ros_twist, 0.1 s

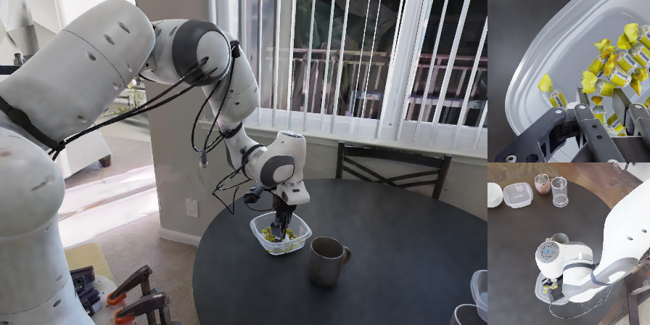R 625 127 26, -3 1 -100, 87 49 -2, 30. Camera 55 -484 660, 52 75 -42, 83 -56 2

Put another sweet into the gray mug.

twist: {linear: {x: 0.005, y: 0.002, z: -0.013}, angular: {x: 0.00, y: 0.00, z: 0.00}}
gripper: {position: 0.030}
